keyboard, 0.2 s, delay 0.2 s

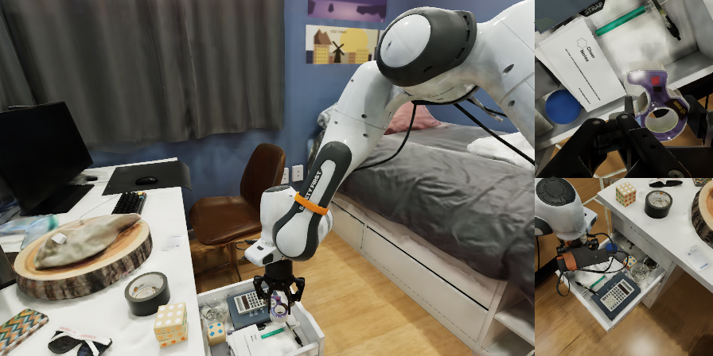R 17 607 532, 0 98 -17, 99 -2 -11, 50. Camera 526, -1 37 93, 100 3 0

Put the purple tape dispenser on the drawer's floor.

> f30 x40
